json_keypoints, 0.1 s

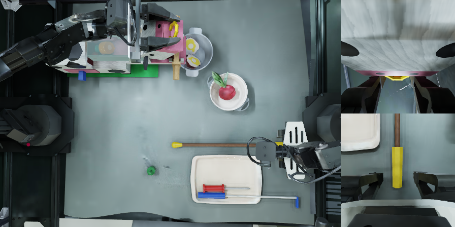R -63 -282 62, 1 12 -99, 100 1 1, 50. L 224 22 269, -1 -100 -9, 100 -1 -1, 39. Camera 9 3 859, 3 5 -100, 0 -100 -5
{"right": {"points": [-63.6, -296.4, 180.9, -97.5, -282.5, 61.4, -27.9, -282.2, 62.0]}, "left": {"points": [225.3, 141.5, 280.5, 253.6, 21.8, 269.0, 194.2, 22.3, 269.8]}}

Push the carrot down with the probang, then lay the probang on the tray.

{"right": {"points": [-65.1, -295.0, 173.6, -98.9, -280.9, 54.1, -28.8, -282.0, 54.7]}, "left": {"points": [225.2, 141.7, 280.6, 250.5, 22.0, 269.2, 197.4, 22.5, 269.9]}}
